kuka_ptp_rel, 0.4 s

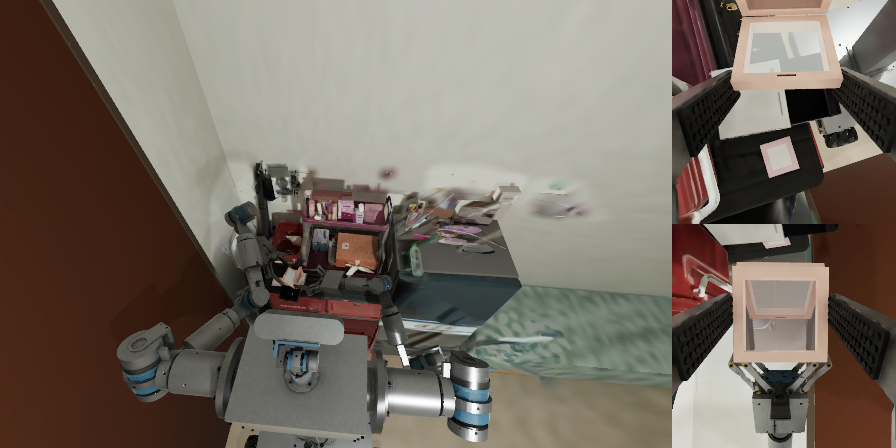R joints 123 -90 -111 -84 59 71 131, 440 109 145, 25 86 -45, -96 27 -1, 69. L joints 23 115 45 65 -155 127 117, 459 175 122, -14 -50 -86, -96 28 0, 70. Camera -123 -63 1204, 64 3 -77, 8 -100 3

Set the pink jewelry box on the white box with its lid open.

R: PTP_REL {A1 -9.08, A2 1.36, A3 3.32, A4 4.98, A5 18.50, A6 -9.51, A7 -21.41}
R: GRIP(58.4)
L: PTP_REL {A1 0.03, A2 0.01, A3 -0.01, A4 -0.04, A5 0.16, A6 -0.07, A7 0.11}
L: GRIP(68.1)
